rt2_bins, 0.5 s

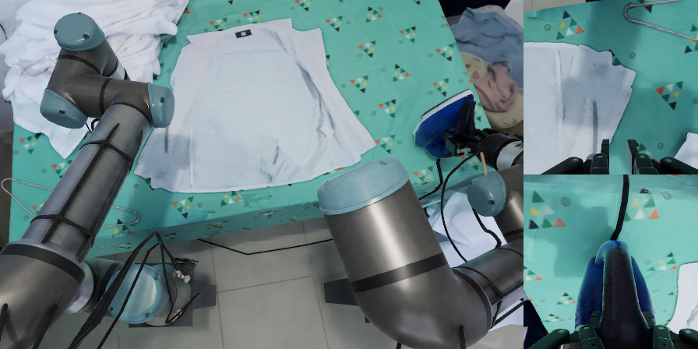R 379 -466 156, 66 18 -72, -24 97 2, 47. L 436 363 173, 0 0 -100, 0 100 0, 21. Camera -12 46 1013, 32 -1 -95, -2 -100 0

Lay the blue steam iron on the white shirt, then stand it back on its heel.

0 122 126 123 132 118 127 232 128 128 128 128 128 128 191
